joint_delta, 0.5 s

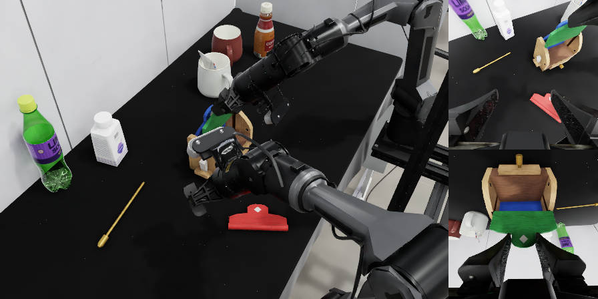R joints 53 105 -86 -41 55 -106, 352 -12 164, 64 2 -77, 2 100 5, 44. L joints -27 64 -41 -1 35 3, 264 179 142, 52 -27 -81, -47 -88 0, 99. Camera -2 635 787, 33 -61 -72, -88 -48 0

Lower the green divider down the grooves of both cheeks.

R502520493495516496456 L500500500500500500501
